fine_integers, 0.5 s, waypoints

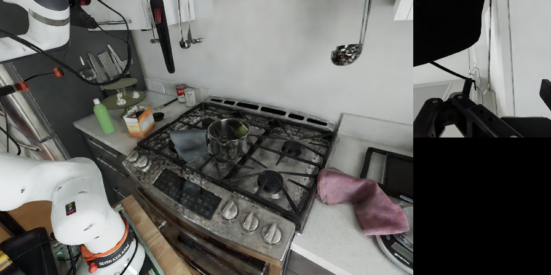R 397 445 635, 96 26 -10, -24 96 12, 80. Camera 53 -485 583, 49 67 -56, 76 -64 -10
39706,44524,63450,-1133,16756,2900,7958

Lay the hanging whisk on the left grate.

45395,45402,62730,-1075,16772,2835,2753
